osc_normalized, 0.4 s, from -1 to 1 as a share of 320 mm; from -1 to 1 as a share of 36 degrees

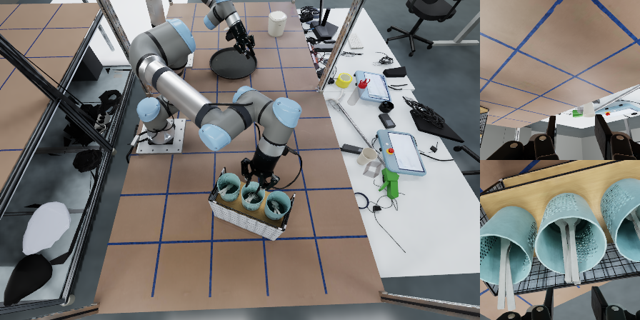R 484 -840 339, -26 -33 -91, 80 -60 -1, 40. L 530 -3 269, 48 -56 -67, 76 65 0, 40. Camera 427 -1104 1022, 2 48 -88, 100 -4 0

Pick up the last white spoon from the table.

[0.000, 0.000, 0.000, 0.000, 0.000, 0.000, 0.09, 0.000, 0.000, 0.000, 0.000, 0.000, 0.000, 0.08]
